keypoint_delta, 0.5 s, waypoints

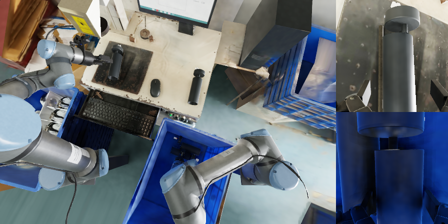R 113 1281 -35, 25 88 40, -32 46 -83, 71. L -356 774 492, 43 84 34, 90 -42 -10, 80. Camera 868, 0 97 24, 100 0 0

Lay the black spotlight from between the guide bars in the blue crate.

R485437479502498503499502496 L530540516486511503490498500
